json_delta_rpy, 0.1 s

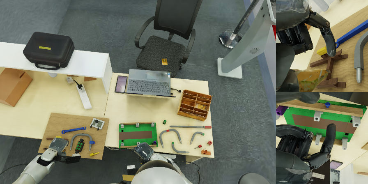R 244 56 151, 1 42 -91, 71 63 30, 35, tips 26 107 127, 18 148 136, 2 107 74, -19 110 78, -39 109 74. L 273 506 87, -4 21 -98, -100 3 5, 25, tips 55 -113 114, 58 -145 129, 28 -105 68, 7 -114 72, -12 -119 68. Camera 74 43 1320, 46 1 -89, 5 -100 1

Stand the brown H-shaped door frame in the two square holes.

{"right": {"grip": 0.44}, "left": {"position": {"x": 0.1, "y": 5.5, "z": -1.9}, "rotation": {"roll": 1.4, "pitch": -0.5, "yaw": 0.2}, "grip": 0.24}}
